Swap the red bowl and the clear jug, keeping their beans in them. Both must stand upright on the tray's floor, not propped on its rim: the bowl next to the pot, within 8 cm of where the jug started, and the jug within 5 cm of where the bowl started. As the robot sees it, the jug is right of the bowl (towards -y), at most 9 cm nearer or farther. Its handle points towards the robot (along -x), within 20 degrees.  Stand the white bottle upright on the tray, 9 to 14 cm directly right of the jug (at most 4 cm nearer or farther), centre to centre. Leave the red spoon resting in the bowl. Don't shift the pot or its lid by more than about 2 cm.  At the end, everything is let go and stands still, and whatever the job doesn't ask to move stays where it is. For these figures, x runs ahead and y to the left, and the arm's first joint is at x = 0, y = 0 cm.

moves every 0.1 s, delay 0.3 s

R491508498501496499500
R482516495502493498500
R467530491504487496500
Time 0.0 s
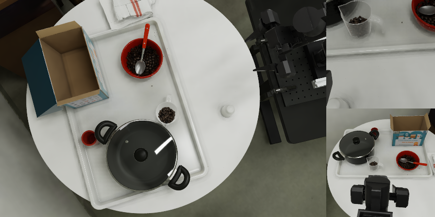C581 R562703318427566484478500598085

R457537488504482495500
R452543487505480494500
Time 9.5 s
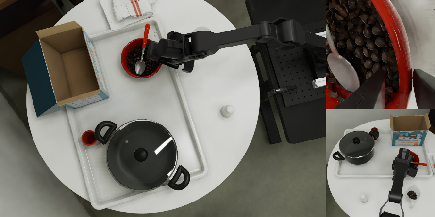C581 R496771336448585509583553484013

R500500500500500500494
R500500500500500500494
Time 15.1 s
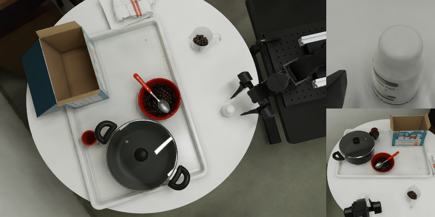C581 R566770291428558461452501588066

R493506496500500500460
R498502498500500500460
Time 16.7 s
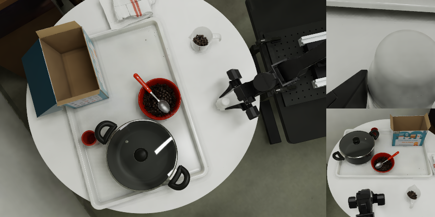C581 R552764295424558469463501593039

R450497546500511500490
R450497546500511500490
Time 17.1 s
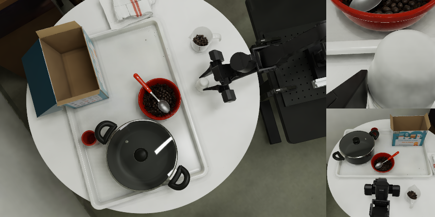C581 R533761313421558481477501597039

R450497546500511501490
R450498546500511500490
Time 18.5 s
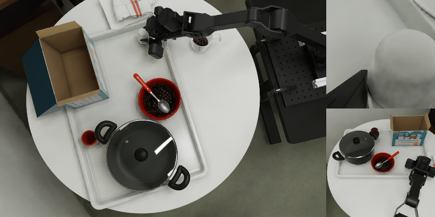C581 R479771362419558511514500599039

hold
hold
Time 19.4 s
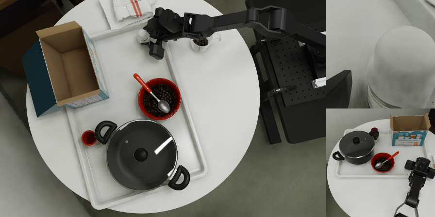C581 R481772362419558511514500599060

R553481497500498494500
R561488498500496492496
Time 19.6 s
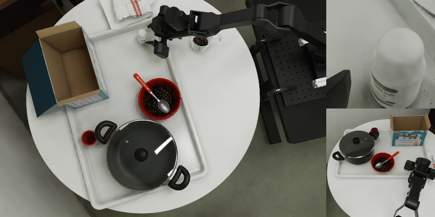C581 R486766361419558511514500599063

R563491498500496491500
R565492498499496491492
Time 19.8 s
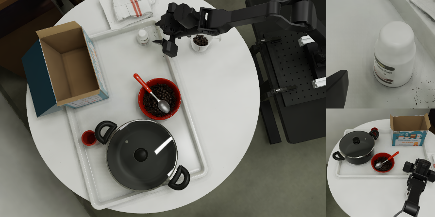C581 R495761360421560510513500599064

R565492498499496491495
R565493497500495491493
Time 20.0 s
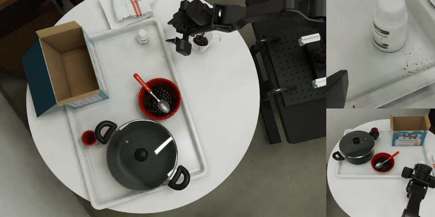C581 R508758360424564508510500599063

R565493497500496491500
R564492498500496491493
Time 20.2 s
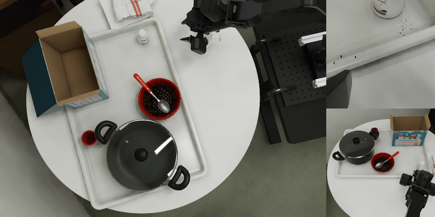C581 R521756359428569506508500600057

R564493498499496491494
R552494499499497493500
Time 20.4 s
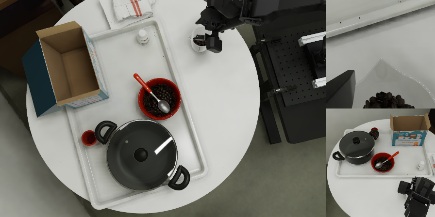C581 R534754359432573503504500600055

R540495498500497495500
R520497499500498497500
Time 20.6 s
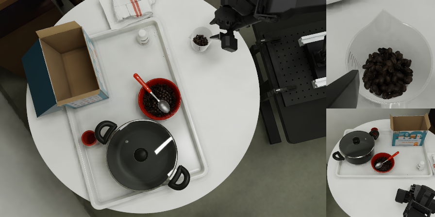C581 R546752358437577501502500600048

R507500499
hold
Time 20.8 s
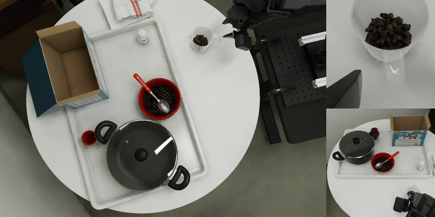C581 R556750358440580499500501600047

hold
hold
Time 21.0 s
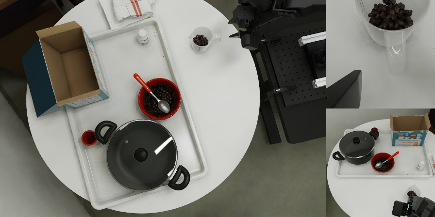C581 R560750358442581498498500600047

hold
R496509501501499501500
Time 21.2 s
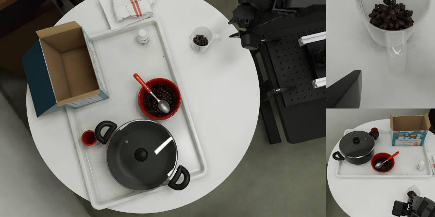C581 R560750358442581498498501600047

R492519502500498500500
R487526502500496500500
R485528502500495500500
R485526501
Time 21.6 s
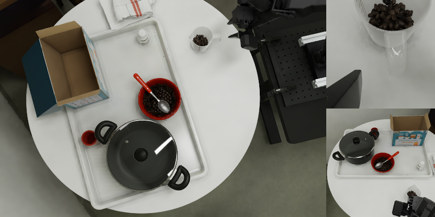C581 R559752358442581498498501600047

R486522500
R487517499500500500489
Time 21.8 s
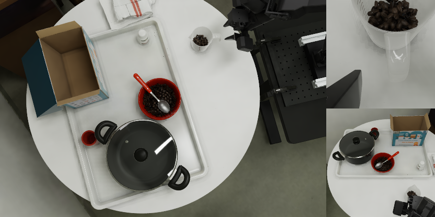C581 R556757358442581496495501600047

R488514500500500500489
R493507500500500501460
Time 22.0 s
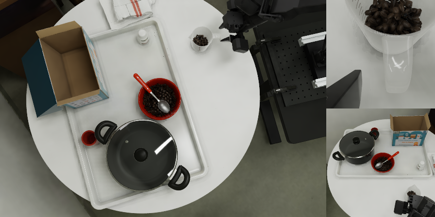C581 R553763358442581495492501600047

R498501500501500501470
R500500500500500500480
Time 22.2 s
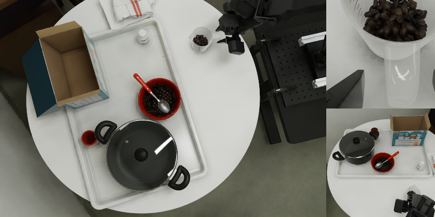C581 R551766358442581495492501600036

R500499500500500500483
R499499500500500500483
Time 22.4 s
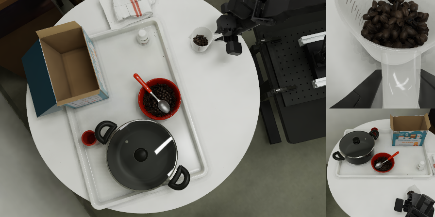C581 R550767358442581495492501600019

R499500500500500500483
hold
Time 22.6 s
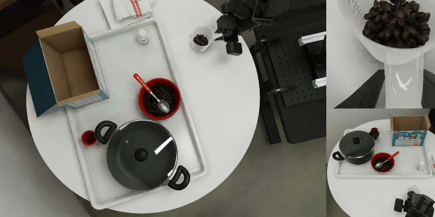C581 R550767358442581495492501600017

R496489499
R492477496500498500490
R477467490500496501490
R464464486501496501490
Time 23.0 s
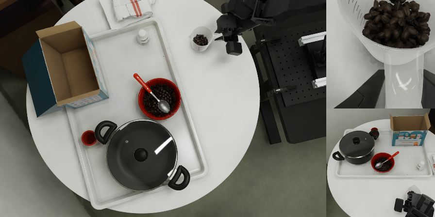C581 R550767358442581495493501600017

R452471480500496500490
R447480478500496500490
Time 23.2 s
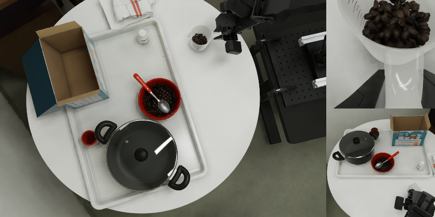C581 R547762357442581494492501600017

R444491477500495500490
R443495477500495501490
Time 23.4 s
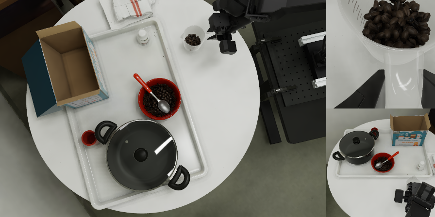C581 R539755354442581493488500599017

R443501477500496500490
R444506477500496500490
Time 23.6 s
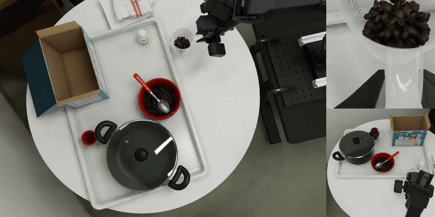C581 R528752349442581491485500599017

R453514481500497500490
R462520485500498501490
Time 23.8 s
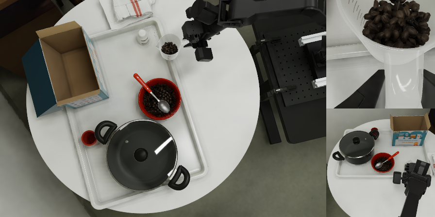C581 R516752345442581489481500598017

R476523492
R486522495
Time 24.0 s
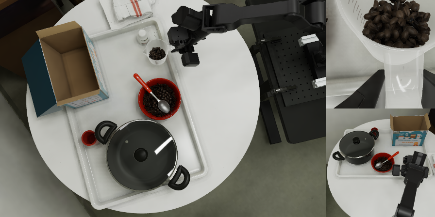C581 R505754341443581488479500598017

R494518499
R497514500
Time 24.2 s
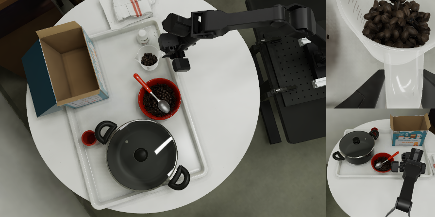C581 R499759338443581487478500597017

R499507500
R500502499
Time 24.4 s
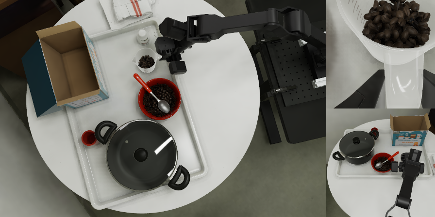C581 R497763337443581487478500597017

hold
hold
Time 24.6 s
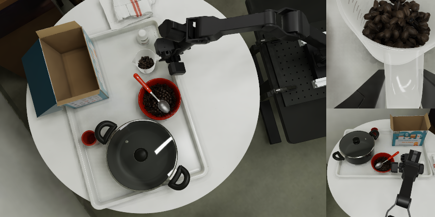C581 R496766337443581487478500598017

R500500500500500499519
R500500500500500500519
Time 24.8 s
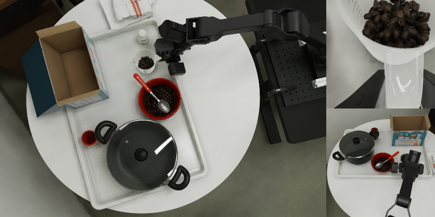C581 R496766337443581487478500598017

R506492502500500500528
R514485503500500499511
R526473505500500500525
